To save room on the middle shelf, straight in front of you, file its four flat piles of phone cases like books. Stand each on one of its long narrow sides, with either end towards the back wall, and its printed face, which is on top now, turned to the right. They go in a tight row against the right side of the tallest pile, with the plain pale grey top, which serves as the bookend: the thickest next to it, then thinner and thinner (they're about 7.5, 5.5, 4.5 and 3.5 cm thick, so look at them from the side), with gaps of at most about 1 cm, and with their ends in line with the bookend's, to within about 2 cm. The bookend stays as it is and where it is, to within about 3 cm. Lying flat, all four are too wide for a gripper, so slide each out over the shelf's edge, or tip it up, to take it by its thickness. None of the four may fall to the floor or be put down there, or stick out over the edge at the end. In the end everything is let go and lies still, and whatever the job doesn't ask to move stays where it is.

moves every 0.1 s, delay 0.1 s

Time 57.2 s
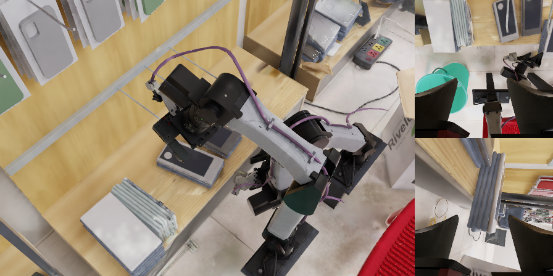C557 R541812435464525590500404526087 L484716384465589530568501574087

R500507504504501502500
R500505504504501502500
R498502503504501503500
R498502504504501503500
R499502504504501503500
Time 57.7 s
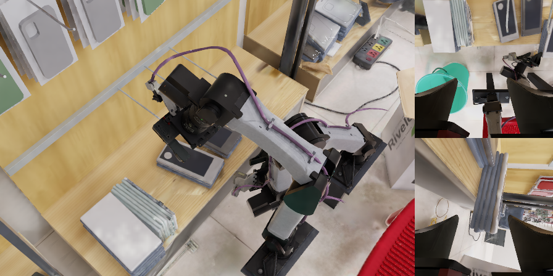C557 R541814435464524590499403526087 L484716384465589530568501574087

R500502504504501502500
R500502504504501501500
R500502504504501502500
R500502504504501502500
R500502504504501502500
R500502504504501502500
R500502504504501502500
R500501503504500501500
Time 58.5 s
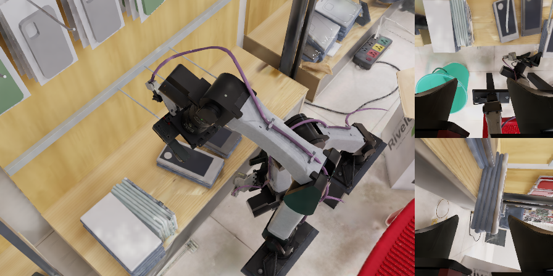C557 R541815435464523590500403525087 L484716384465589530568501574087

R499499502
hold
hold
hold
hold
